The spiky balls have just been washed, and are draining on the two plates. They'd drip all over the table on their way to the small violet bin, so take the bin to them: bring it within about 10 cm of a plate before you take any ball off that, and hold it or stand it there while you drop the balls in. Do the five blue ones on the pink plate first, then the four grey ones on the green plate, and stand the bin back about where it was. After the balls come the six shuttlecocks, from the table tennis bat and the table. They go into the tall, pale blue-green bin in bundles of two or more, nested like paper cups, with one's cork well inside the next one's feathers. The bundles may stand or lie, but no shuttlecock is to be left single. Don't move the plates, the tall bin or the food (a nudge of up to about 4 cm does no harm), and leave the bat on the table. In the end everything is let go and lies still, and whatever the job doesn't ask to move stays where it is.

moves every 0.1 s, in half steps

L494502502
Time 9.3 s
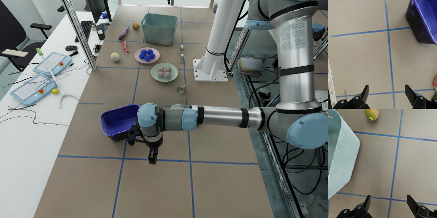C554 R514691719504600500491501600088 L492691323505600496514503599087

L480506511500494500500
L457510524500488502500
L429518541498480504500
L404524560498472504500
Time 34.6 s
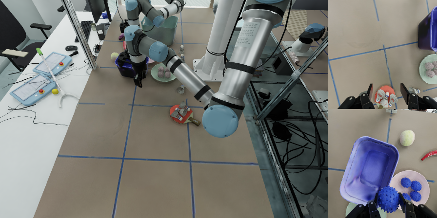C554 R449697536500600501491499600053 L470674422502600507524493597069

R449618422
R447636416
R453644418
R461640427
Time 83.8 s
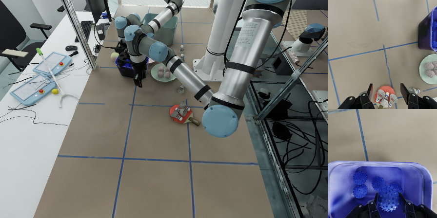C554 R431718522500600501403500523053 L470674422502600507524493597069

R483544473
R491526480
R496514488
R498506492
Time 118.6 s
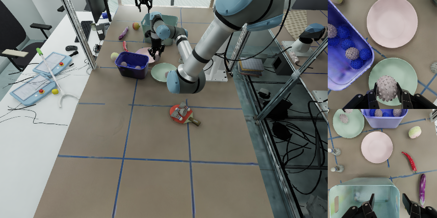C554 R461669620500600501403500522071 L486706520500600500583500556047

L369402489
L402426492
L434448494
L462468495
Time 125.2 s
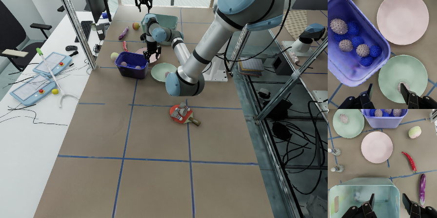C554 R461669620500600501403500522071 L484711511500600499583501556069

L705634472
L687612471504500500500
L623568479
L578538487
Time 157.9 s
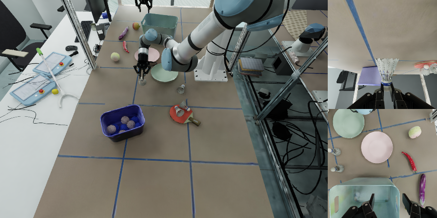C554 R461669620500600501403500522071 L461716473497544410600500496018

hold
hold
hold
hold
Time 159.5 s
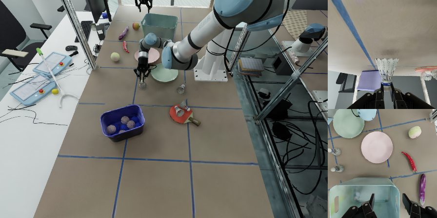C554 R461669620500600501403500522071 L461725473497544410600500497018

L502520502
L502512502500502500534
L502508502500502500534
L504506502500502500534
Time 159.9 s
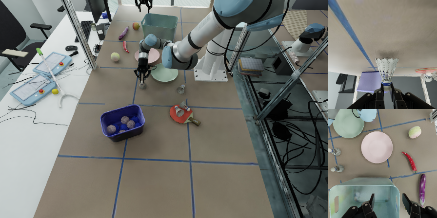C554 R461669620500600501403500522071 L461726473497544410600500497022

L504506502500500500534
L505482526500500500526
L506456550500500500511
L530430557512510498500
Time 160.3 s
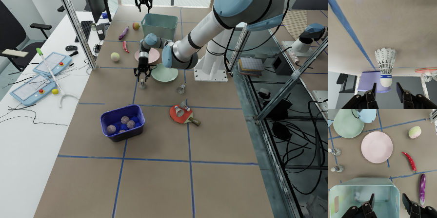C554 R461669620500600501403500522071 L461725475496544410600500496052

L552412558524518495500
L576408543538526493500
L593410523544532490500
L604414510550536488500
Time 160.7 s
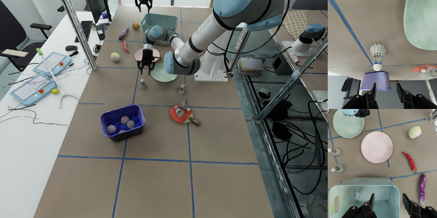C554 R461669620500600501403500522071 L469715482489556418599499487052

L610416502552538488500
L606422498550536488500
L600428496546534490500
L574446495534524493500
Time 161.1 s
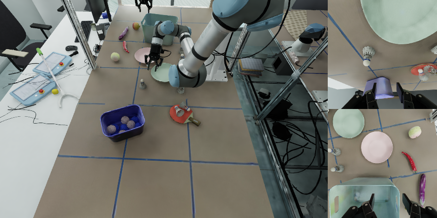C554 R461669620500600501403500522071 L481706482481572433596499471052

L550464496522516495500
L528480497512508498500
L514490497506504498500
L508496498
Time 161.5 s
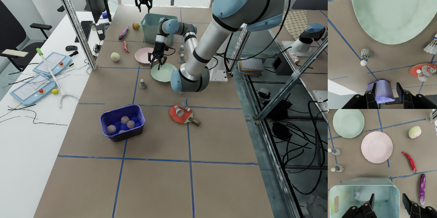C554 R461669620500600501403500522071 L485702482479577439594500467052

L504498498
hold
hold
hold
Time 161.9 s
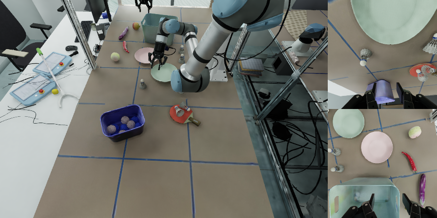C554 R461669620500600501403500522071 L486702482479577440594499466052

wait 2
L528524503502502500500
L606582510508504500500
L711646512516510495500
L697634511516508497500
L766656504522510493500
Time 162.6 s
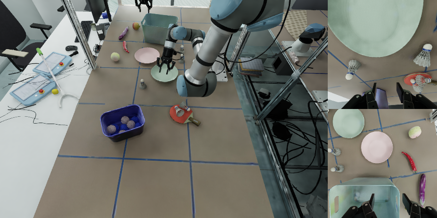C554 R461669620500600501403500522071 L504715483478580444593500464052

L706612498516508495500
L736612489518508491500
L710588486516506493500
L658564488514504493500
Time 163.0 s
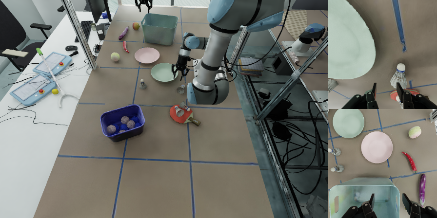C554 R461669620500600501403500522071 L531729482479584450592500461052

L604538492510502496500
L558520496506502498500
L528508499
L514504499
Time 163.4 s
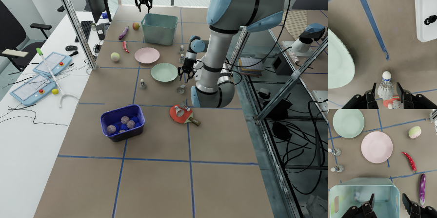C554 R461669620500600501403500522071 L541733481480586453592500460052

L506500500
hold
hold
hold
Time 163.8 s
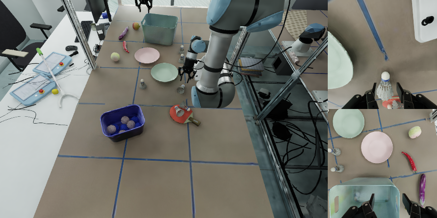C554 R461669620500600501403500522071 L541733481480586454591500460052

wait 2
L496512496500500500495
L496522492500500500495
L494534490500500500495
L493542484
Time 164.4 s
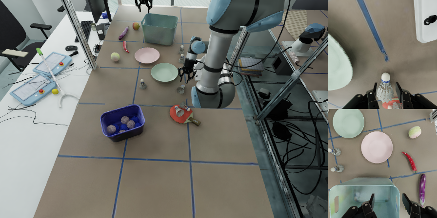C554 R461669620500600501403500522071 L541735481479586454591500460047

L493546484
L493548482
L493548482
L493540484
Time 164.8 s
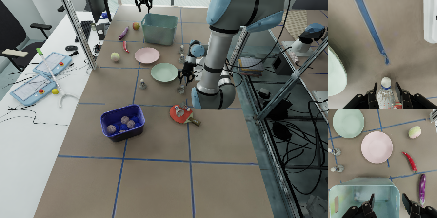C554 R461669620500600501403500522071 L540740479479586454591500459047

L496528488
L496518492
L498510496498500500460
L498506498498500500460
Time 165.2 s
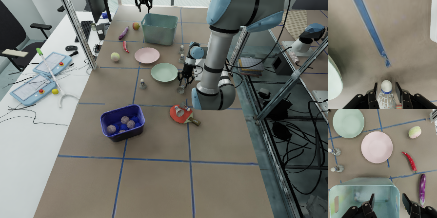C554 R461669620500600501403500522071 L540743478479586454591500459047

L500502498500500500460
hold
L500500500500500500465
L500500500500500500480
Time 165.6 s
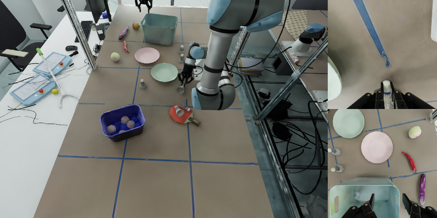C554 R461669620500600501403500522071 L540743478479586454591500459018

L500468504504498500481
L500434508506496498481
L503420524522492495481
L508416540536488493490
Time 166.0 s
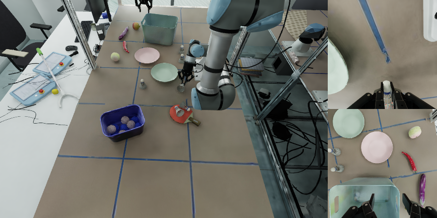C554 R461669620500600501403500522071 L540737479481588456592501461018

L510424554548484490490
L510434564556482488490
L510444564556482488490
L510450562554484488490
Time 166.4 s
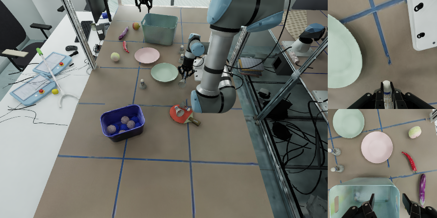C554 R461669620500600501403500522071 L541729486487596475595504468018

L508464546540488490490
L505476532526492493490
L503486518514496495490
L502492510506498498490
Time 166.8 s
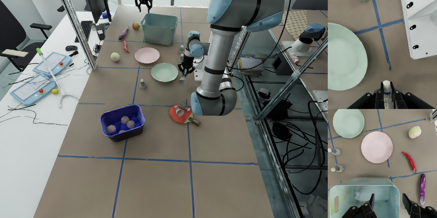C554 R461669620500600501403500522071 L542726491491599488596505472018

L502496504
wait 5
L500502502502500500490
L501504514506498500490
L501508530512496498490
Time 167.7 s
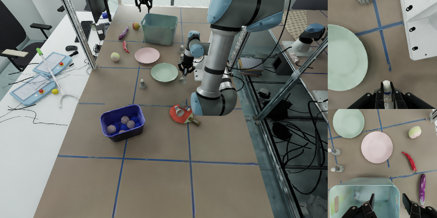C554 R461669620500600501403500522071 L542726492492599490596505473018

L504510550520496495490
L505514570526494493490
L505514590534494491490
L506512606542492488490
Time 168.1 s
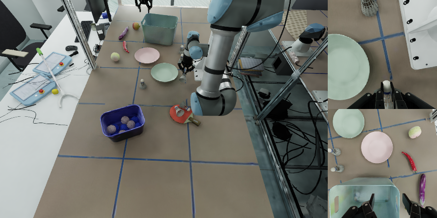C554 R461669620500600501403500522071 L543727499494600499597505476018

L507508622548492486490
L507502630554494486490
L509494636557494484490
L509484636559496482490
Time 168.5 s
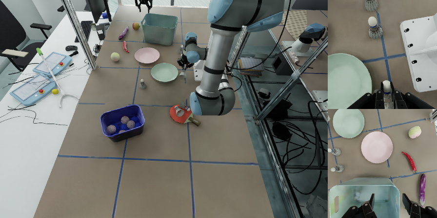C554 R461669620500600501403500522071 L544728515500598520598504480018

L511474634561498482490
L513464626563500482490
L514456616563502482490
L514448604563506482490
